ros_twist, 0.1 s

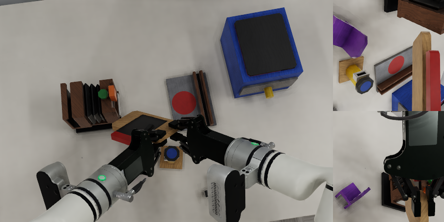R 327 -20 161, 51 61 -60, 77 0 64, 20. L 314 16 176, 52 -60 -61, 77 1 64, 11. Camera 168 24 921, 26 -4 -97, -14 -99 0

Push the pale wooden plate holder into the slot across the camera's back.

right_twist: {linear: {x: -0.016, y: -0.028, z: 0.011}, angular: {x: 0.00, y: 0.00, z: 0.00}}
right_gripper: {position: 0.020}
left_twist: {linear: {x: -0.005, y: 0.023, z: -0.004}, angular: {x: 0.04, y: -0.01, z: -0.04}}
left_gripper: {position: 0.000}
